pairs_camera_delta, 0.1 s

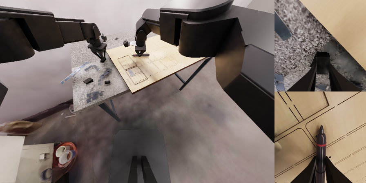R 19 -274 567, -1 30 95, -3 -95 30, 16. L -252 -246 559, 0 51 86, 96 24 -14, 23. Base. Camera 385, 0 -51 -86

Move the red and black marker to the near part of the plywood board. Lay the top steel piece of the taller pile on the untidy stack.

R: position x=+0 y=+1 z=-3 rotation rx=-0.3 ry=+0.2 rz=+0.1 grip=-5 | L: position x=+1 y=+0 z=-3 grip=-5 | base forward=+0 left=+0 turn_left=+0.0
